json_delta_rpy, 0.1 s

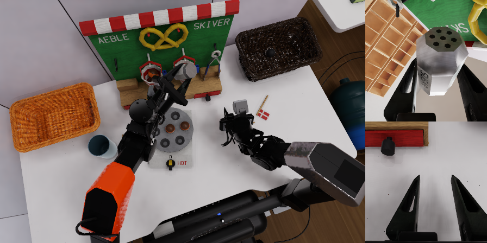R 354 -226 51, 86 -14 -49, -16 -99 0, 34. L 447 -82 271, 56 -82 10, 57 47 67, 41. Camera 158 28 845, 26 -9 -96, -33 -95 0

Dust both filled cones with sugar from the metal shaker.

{"right": {"grip": 0.35}, "left": {"position": {"x": -3.2, "y": -9.9, "z": -1.2}, "rotation": {"roll": -1.7, "pitch": -2.2, "yaw": 3.6}, "grip": 0.00}}
